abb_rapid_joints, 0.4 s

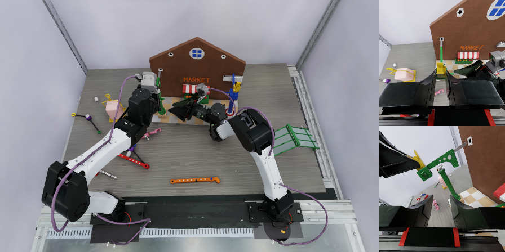R joints 32 135 68 84 -34 39, 417 87 132, 38 89 24, 84 -23 -49, 46. L joints -29 78 55 8 -23 -6, 406 156 234, 96 -8 -26, -9 -100 0, 22. Camera -162 7 966, 50 1 -87, -1 -100 -2
T_ROB_R: MoveAbsJ [31.6,134.6,68.0,83.7,-34.2,39.1], vmax, fine, tool0;
T_ROB_R: g_MoveTo 46.5;
T_ROB_L: MoveAbsJ [-29.4,77.8,54.5,7.5,-22.9,-5.9], vmax, fine, tool0;
T_ROB_L: g_MoveTo 21.9;

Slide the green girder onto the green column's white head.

T_ROB_L: MoveAbsJ [-29.3,78.3,54.8,7.8,-22.6,-6.0], vmax, fine, tool0;
T_ROB_L: g_MoveTo 0.0;
